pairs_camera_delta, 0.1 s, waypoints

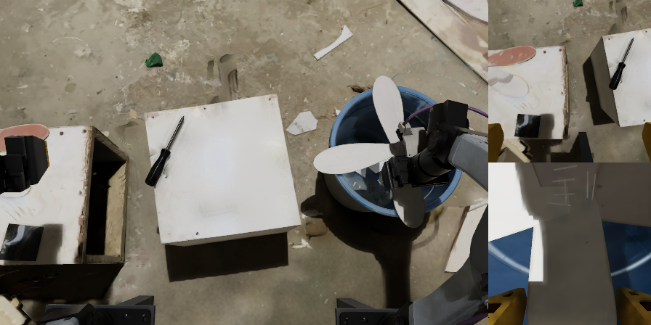R 361 35 886, -1 26 97, 100 -9 3, 60. L -326 -16 520, 0 -25 97, 100 0 0, 93. Camera 1174, 0 -22 -97

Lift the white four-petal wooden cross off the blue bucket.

R: position x=-30 y=-4 z=-61 rotation rx=+1.9 ry=+0.2 rz=-0.2 grip=-9
